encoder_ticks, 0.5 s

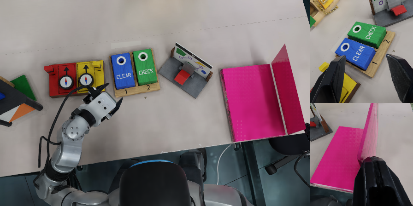R joints 48 -55 -65 6 54 20 63, 152 -405 164, 89 19 -42, 20 -98 -1, 0. L joints -26 45 2 -47 -22 69 -35, 300 91 141, 66 -58 -48, -74 -59 -32, 50. Camera 81 0 921, 22 -2 -97, -10 -100 0
2588,1417,1311,2117,2660,2271,2762,0,1747,2563,2068,1514,1803,2837,1655,50

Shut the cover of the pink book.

2587,1514,1403,1942,2619,2193,2774,0,1744,2563,2069,1514,1801,2841,1655,50
